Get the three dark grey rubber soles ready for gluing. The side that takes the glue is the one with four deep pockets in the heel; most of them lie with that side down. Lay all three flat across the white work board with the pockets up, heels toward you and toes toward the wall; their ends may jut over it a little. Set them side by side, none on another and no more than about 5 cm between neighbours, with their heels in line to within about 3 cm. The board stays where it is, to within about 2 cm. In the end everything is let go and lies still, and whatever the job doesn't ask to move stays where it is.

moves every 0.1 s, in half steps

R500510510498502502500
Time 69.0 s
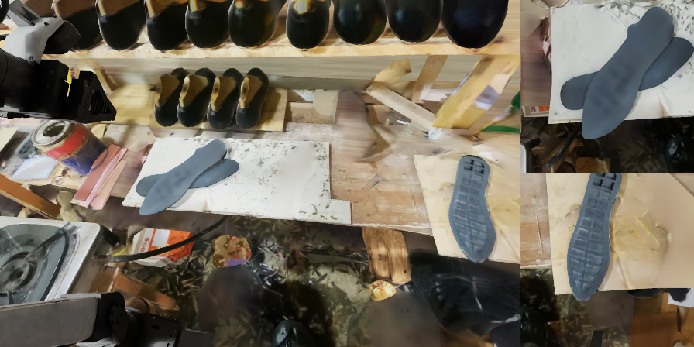C555 R598564289508589544597502477094 L424563327509589545598500480094

R502522523495506503500
R505554554491510506500
R506584582488514508500
R510610605486518508500
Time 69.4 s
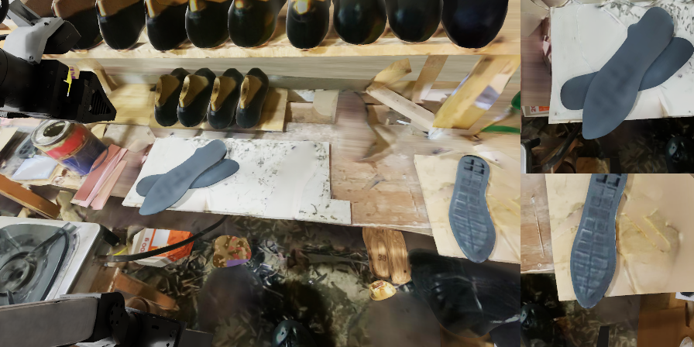C555 R598573296505592538597505475094 L424563327509589545598500480094

R514618618489522504500
R517620623492524501500
R517622623494524499500
R517626613494522499500
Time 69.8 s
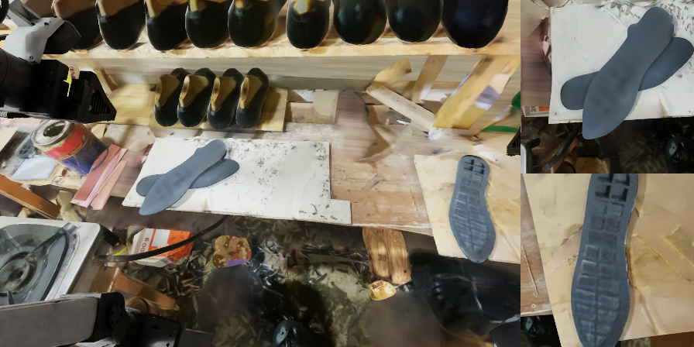C555 R599594314504596529594506467094 L424563327509589545598500480094

R517630602494522499500
R511620577496520497500
R506608556499516496500
R505576531501512496500
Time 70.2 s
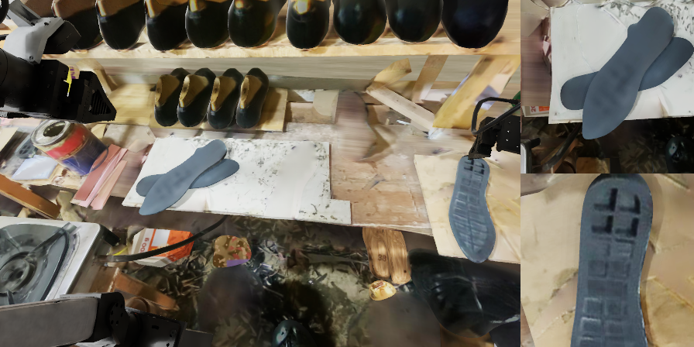C555 R600613324506597524591505460094 L424563327509589545598500480094

R504552521501510496500
R504530513501508496500
R501520506499506496500
R498518500
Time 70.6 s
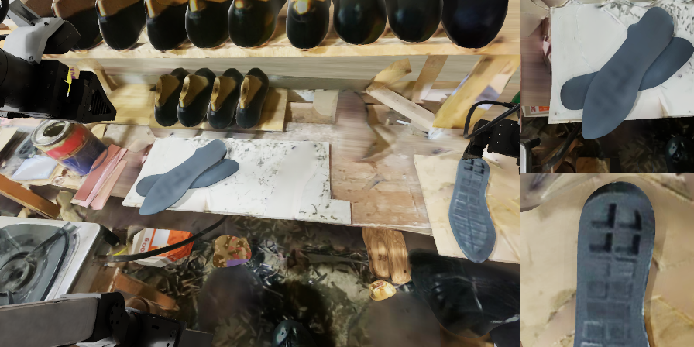C555 R601616327507596526590505457094 L424563327509589545598500480094

R496518497
R497518495
R497518495
R495518495
R495518495
R495518495
R495518495
R495518495
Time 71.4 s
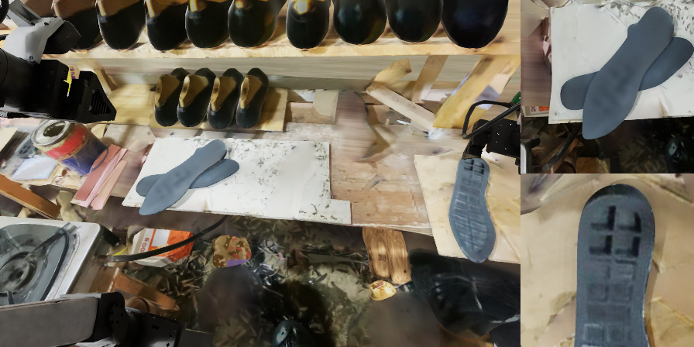C555 R601616327508596526590504457094 L424563327509589545598500480094

R497516495
R499512496
R501504496
hold
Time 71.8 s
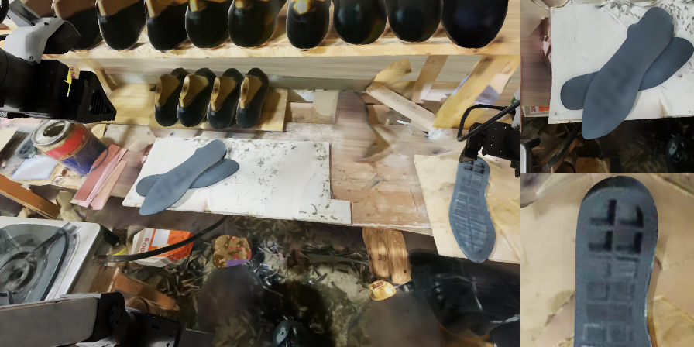C555 R601618327508597524590503456094 L424563327509589545598500480094

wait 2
R493520493493498503500
R486538487485498503500
R484560485481498507500
R487572481477498506500
R491568480479500506500
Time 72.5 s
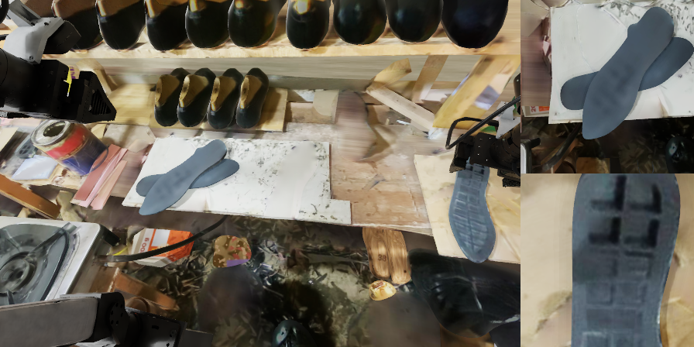C555 R599627325506599516590501457094 L424563327509589545598500480094

R494560479479500506500
R494550479483500505500
R493546481483500505500
R495536483485500503500
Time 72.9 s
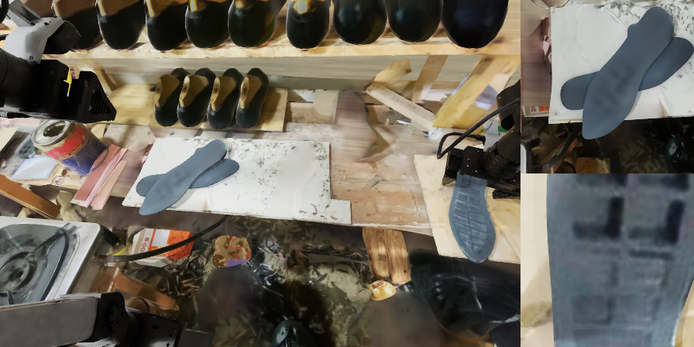C555 R598635323504600508590500457094 L424563327509589545598500480094

R495530485487500504500
R497524485489500504500
R497526485489500504500
R496524487491500505460
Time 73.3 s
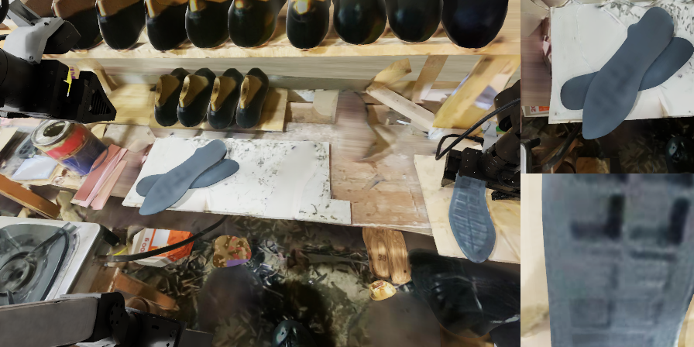C555 R598636323504600507590499457085 L424563327509589545598500480094

R496520487491500505460
R498518487491500505460
R498516489493500503460
R499514492493500503460
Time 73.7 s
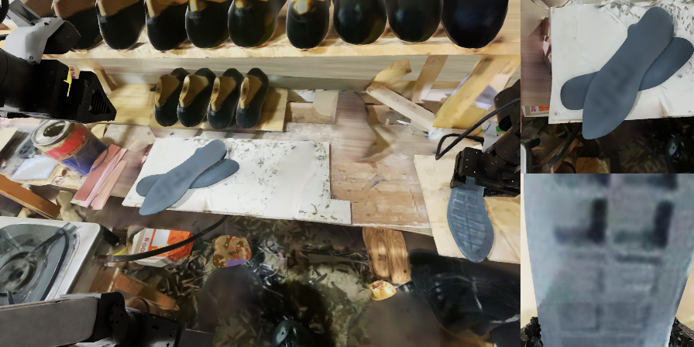C555 R598636323505600508590499457060 L424563327509589545598500480094

R501512492495500503460
R501508492
R501506492
R504480499504500501490
R505454507510500500490
R502408513519490497490
R501364516525480494490
R473346518523450494490
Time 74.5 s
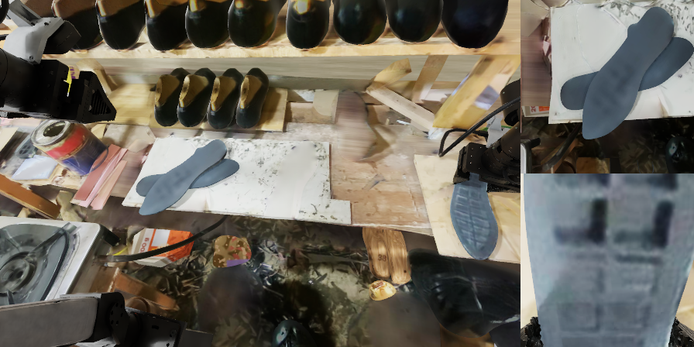C555 R599630325506599513592500460059 L424563327509589545598500480094

R445348515516426493490
R411378509507408493490
R387408496499398494490
R378428489495396495490
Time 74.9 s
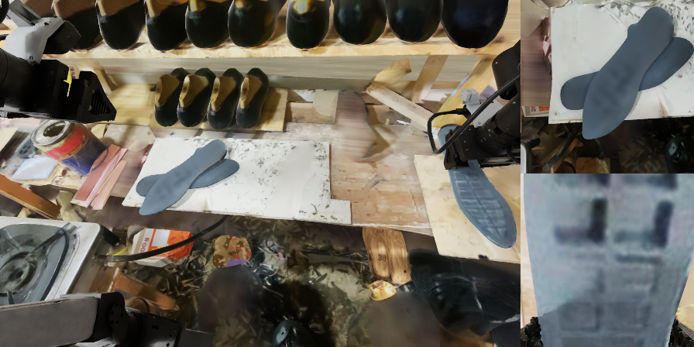C555 R586617327505598517600495501059 L424563327509589545598500480094

R380430489497398495490
R377430495500400498490
R375436494502400498490
R373446494500400500490
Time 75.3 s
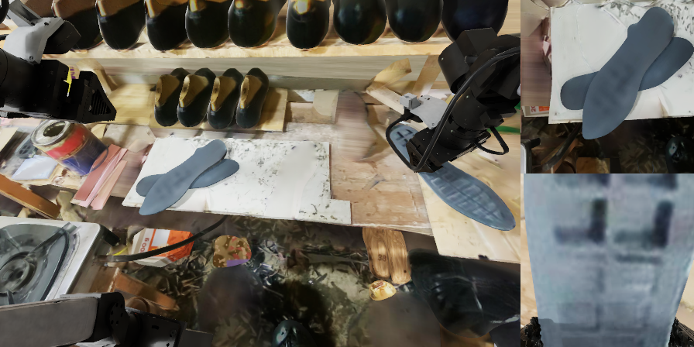C555 R567612328501599516587491548059 L424563327509589545598500480094

R371456494500400500490
R371466494498402502490
R372482492494402501490
R372492490492402501490
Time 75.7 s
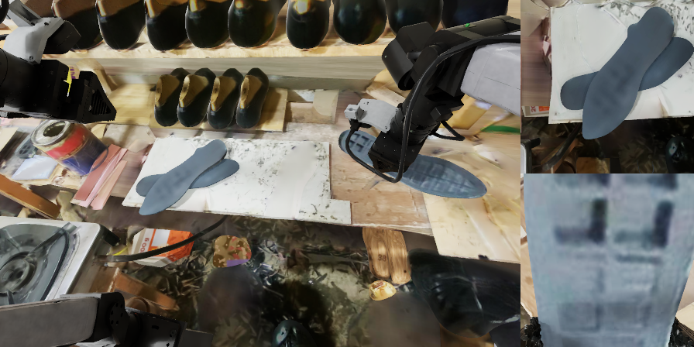C555 R546609329497599516555488583059 L424563327509589545598500480094

R372494488494402501490
R375494486494400501490
R376496486496400501490
R380502487496400501490
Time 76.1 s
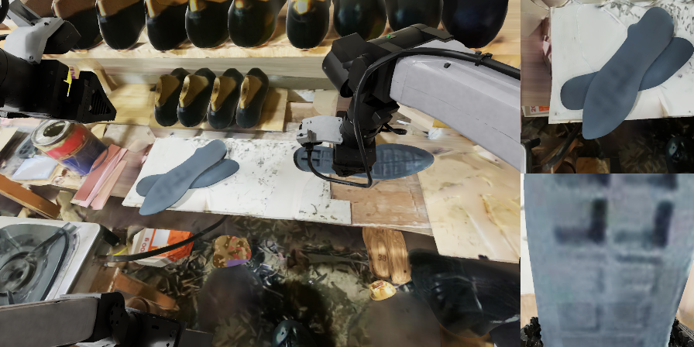C555 R526612330494599513510487599059 L424563327509589545598500480094

R383510483494400501490
R394520481494398501490
R402528481492398501490
R427534477491410503490
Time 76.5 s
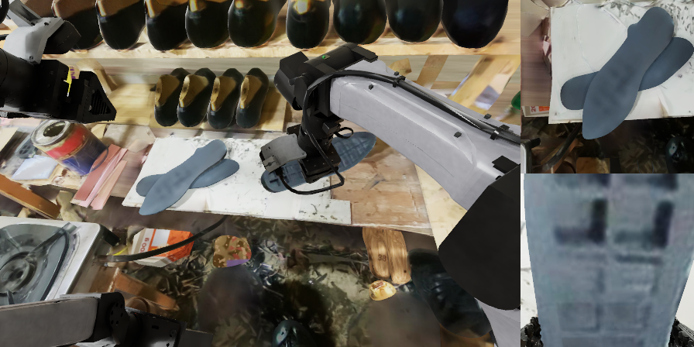C555 R510617330492599510468487594059 L424563327509589545598500480094

R445536480491420503490
R471526479491440505490
R482514487495456507490
R486498487494470509490
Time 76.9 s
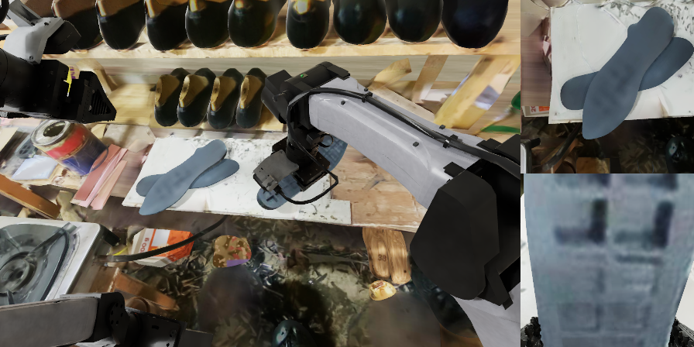C555 R504624329492600506440491579059 L424563327509589545598500480094

R488492490494480509490
R488492488494488509490
R490492488494492509490
R490492488494492509490
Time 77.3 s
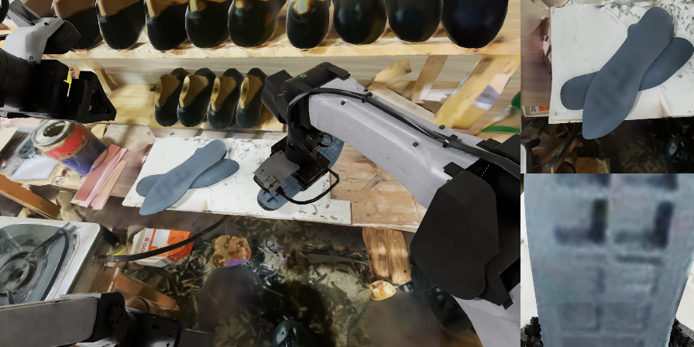C555 R504624329491599506437490577059 L424563327509589545598500480094

R490492488492492509490
R490490488492494509490
R490490488494494509490
R492490488495494507490
R492490488495494507490
R492490486493494507490
R492490486493494507490
R492490486493494507490
R498518486490496500490
R507546483487500492490
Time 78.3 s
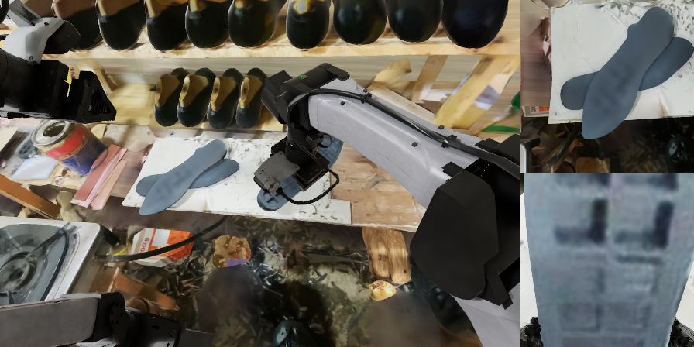C555 R504625329491599505436490576059 L424563327509589545598500480094

R507560481484500489490
R510566479484500489490
R510558479485500491490
R509546481487500492490
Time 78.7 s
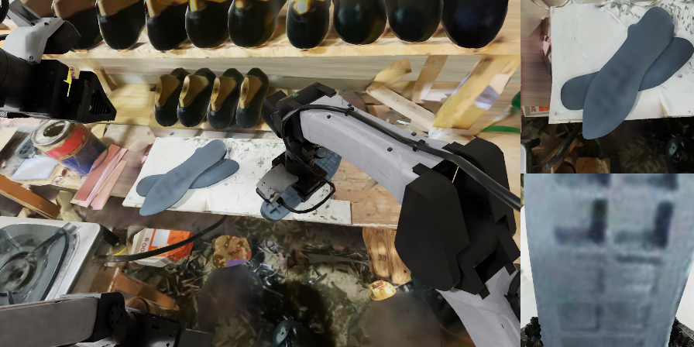C555 R505635327495600498436498576059 L424563327509589545598500480094

R509536485489500492490
R509542483487500492490
R509540483487500492528
R509536483489500494528
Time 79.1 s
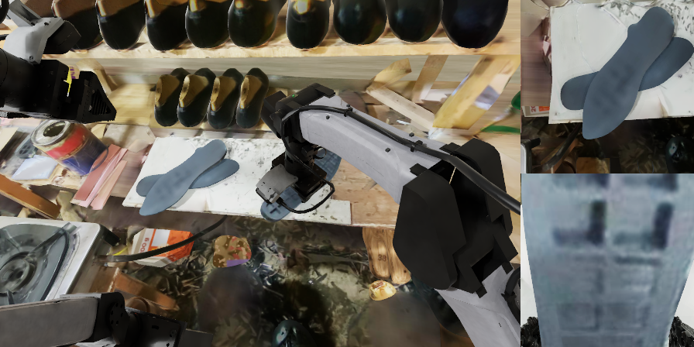C555 R504635328495600498436498576073 L424563327509589545598500480094

R509524485491500494524
R509516483491500494500
R506490489496500497508
R503466492502500500508
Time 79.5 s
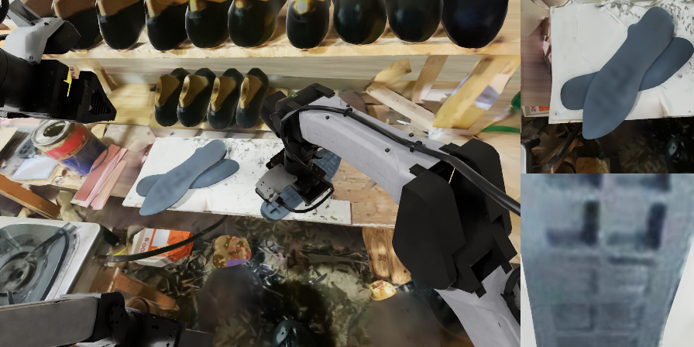C555 R504635328495600499435498576091 L424563327509589545598500480094

R503430496508518503504
R500394500511534506500
R500382500511566506500
R500380498510590504500
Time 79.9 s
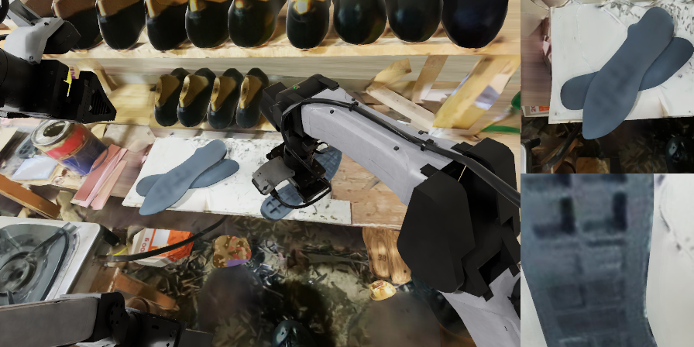C555 R504629329494600503450494587093 L424563327509589545598500480094

R503394496506606503500
R506410491502616502500
R510424488500620502500
R513436486500622502500
